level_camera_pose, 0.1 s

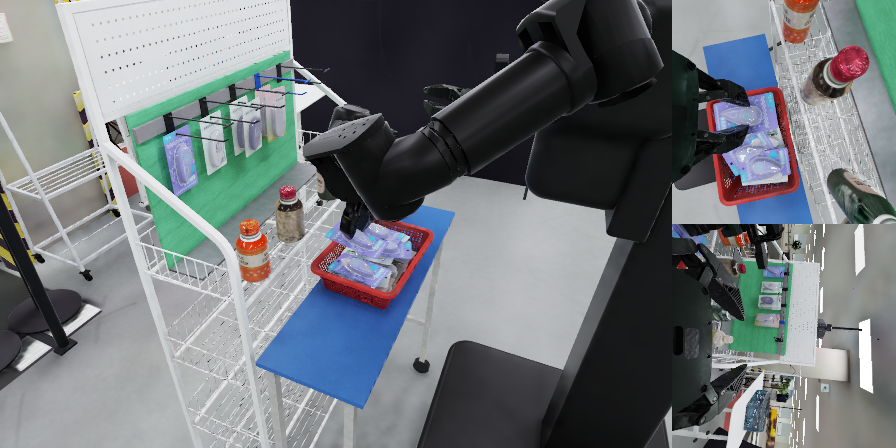R 205 340 1123, -96 -7 28, 29 -9 95, 89. L 43 575 855, -13 99 7, 65 3 76, 33. Camera 618, 0 54 84, 100 0 0
R551585531404493528529491595089 L511644464487599507565503576033

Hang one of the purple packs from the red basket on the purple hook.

L511644464488599507565502576019
